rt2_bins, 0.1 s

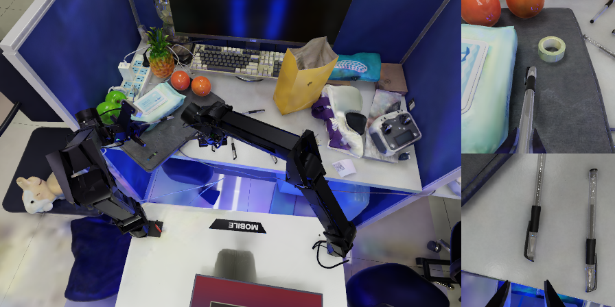R 299 108 88, 36 7 -93, 21 -98 1, 23. L 328 345 109, 68 -53 -51, -61 -79 1, 8. Camera -176 14 894, 47 3 -88, 9 -100 1

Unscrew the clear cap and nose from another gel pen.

0 128 130 127 129 129 123 185 128 128 128 128 128 128 255
